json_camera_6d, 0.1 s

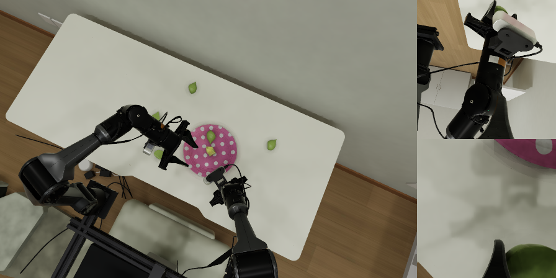R 73 201 1012, -1 15 99, 81 -58 10, 55. L -63 48 804, 65 52 55, 40 -85 33, 60. Camera 1097, 0 -18 -98
{"right": {"position": [0.073, 0.201, 1.012], "rotation": [-0.588, -0.800, 0.121, 0.809, -0.580, 0.097], "gripper": 0.055}, "left": {"position": [-0.063, 0.048, 0.804], "rotation": [-0.646, -0.009, 0.764, 0.403, -0.853, 0.331], "gripper": 0.060}}

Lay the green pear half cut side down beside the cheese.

{"right": {"position": [0.056, 0.195, 0.945], "rotation": [-0.315, -0.948, 0.046, 0.930, -0.298, 0.216], "gripper": 0.049}, "left": {"position": [-0.075, 0.065, 0.774], "rotation": [-0.593, 0.247, 0.767, 0.304, -0.813, 0.497], "gripper": 0.060}}
